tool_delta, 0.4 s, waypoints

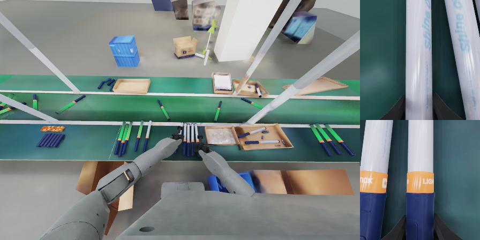R 181 897 298, -2 88 48, 100 0 3, 27. L 7 896 381, 11 87 47, 98 -1 -21, 26. Base. Head 0 57. Camera 914, 1 84 54, 100 -2 0

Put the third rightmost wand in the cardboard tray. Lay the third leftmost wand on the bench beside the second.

R500502500500500500483 L500500500500500500483
